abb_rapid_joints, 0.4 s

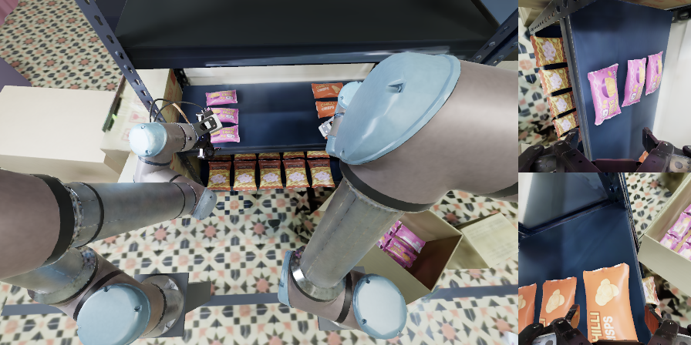R joints 71 -67 123 -171 -101 -102, 579 -380 47, 33 -31 -89, -93 8 -37, 86. L joints 59 -75 140 -197 -93 -291, 517 102 106, 55 -40 -74, 79 -4 61, 88. Camera 65 -19 747, 43 -2 -90, -3 -100 1
T_ROB_R: MoveAbsJ [71.2,-67.3,123.3,-171.0,-101.2,-102.5], vmax, fine, tool0;
T_ROB_R: g_MoveTo 86.2;
T_ROB_L: MoveAbsJ [59.3,-75.3,139.6,-196.6,-93.0,-290.8], vmax, fine, tool0;
T_ROB_L: g_MoveTo 87.6;

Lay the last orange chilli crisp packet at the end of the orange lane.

T_ROB_R: MoveAbsJ [49.3,-75.4,136.0,-183.7,-63.2,-100.9], vmax, fine, tool0;
T_ROB_R: g_MoveTo 86.3;
T_ROB_L: MoveAbsJ [59.3,-75.3,139.6,-196.6,-93.1,-290.8], vmax, fine, tool0;
T_ROB_L: g_MoveTo 87.3;
